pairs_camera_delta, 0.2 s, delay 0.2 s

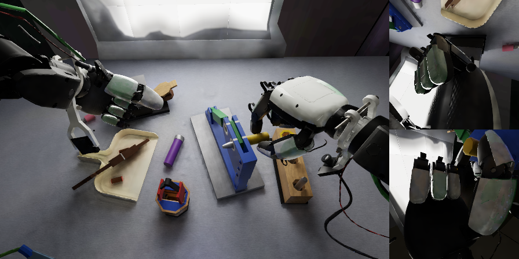R 119 16 433, -84 40 37, 26 89 -36, 16, tips 47 92 68, 47 51 70, 23 73 8, 36 71 -7, 49 71 -22. L -81 -52 477, 96 -10 25, -26 -5 96, 38, tips 27 -105 77, 27 -40 80, 18 -73 13, 35 -70 1, 50 -70 -13. Camera 500, -4 -57 -82

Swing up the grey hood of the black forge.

R: position x=+0 y=+0 z=+0 rotation rx=+0.0 ry=+0.0 rz=-0.1 grip=-16 thumb thumb_x=+0 thumb_y=+1 thumb_z=+0 index index_x=+0 index_y=-1 index_z=+0 | L: position x=-7 y=+3 z=+0 rotation rx=+11.9 ry=+0.3 rz=+12.7 grip=+6 thumb thumb_x=+0 thumb_y=+1 thumb_z=+0 index index_x=+0 index_y=-1 index_z=+0
